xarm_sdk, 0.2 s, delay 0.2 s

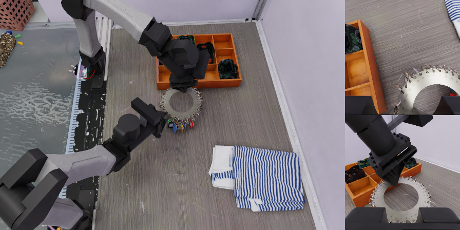R 295 4 104, 70 68 -21, 70 -72 1, 11. L 367 122 100, 53 -11 -84, -32 -94 -8, 28. Camera 291 -361 832, 3 45 -89, 100 -7 0
right.set_servo_cartesian([294.5, 3.6, 103.8, 177.6, -78.0, 46.6])
right.set_gripper_position(132)
left.set_servo_cartesian([367.2, 121.9, 100.3, -174.6, -32.1, -21.6])
left.set_gripper_position(318)

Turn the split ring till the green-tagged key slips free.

right.set_servo_cartesian([287.9, -2.8, 95.8, 179.3, -54.5, 45.1])
right.set_gripper_position(131)
left.set_servo_cartesian([370.0, 124.1, 97.1, -178.9, -31.7, -19.3])
left.set_gripper_position(0)
